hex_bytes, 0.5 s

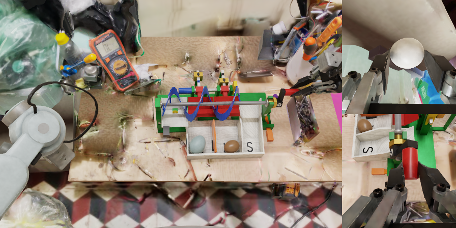R 319 681 400, -64 77 -1, -2 -1 100, 17. L -388 745 306, -48 81 33, -62 -5 -78, 41. Camera 844, -1 90 44, 100 1 0

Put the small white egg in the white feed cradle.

800800800800800800FFF9A06236799667BC8C6FFF
